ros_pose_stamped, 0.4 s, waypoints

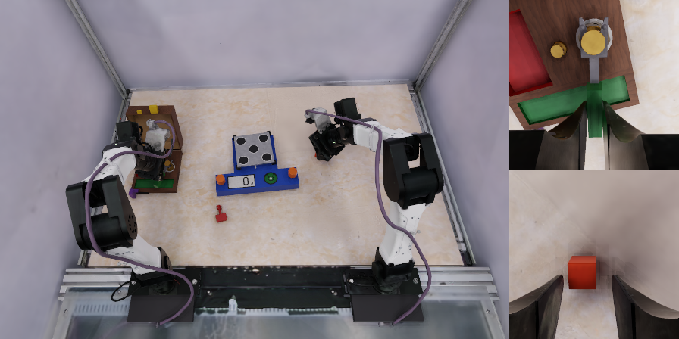R 427 -184 29, 36 42 -83, 74 -68 -1, 46. L 325 361 63, 41 -13 -90, -27 -96 1, 14. Camera -169 10 967, 49 4 -87, 0 -100 -4
right_pose: {position: {x: 0.4269, y: -0.1838, z: 0.0285}, orientation: {x: -0.877, y: -0.384, z: -0.262, w: 0.123}}
right_gripper: {position: 0.0460}
left_pose: {position: {x: 0.3250, y: 0.3610, z: 0.0630}, orientation: {x: 0.967, y: -0.133, z: 0.215, w: 0.037}}
left_gripper: {position: 0.0137}

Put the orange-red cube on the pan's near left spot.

right_pose: {position: {x: 0.4288, y: -0.1797, z: 0.0166}, orientation: {x: -0.876, y: -0.384, z: -0.264, w: 0.121}}
right_gripper: {position: 0.0464}
left_pose: {position: {x: 0.3252, y: 0.3610, z: 0.0548}, orientation: {x: 0.968, y: -0.132, z: 0.211, w: 0.038}}
left_gripper: {position: 0.0000}
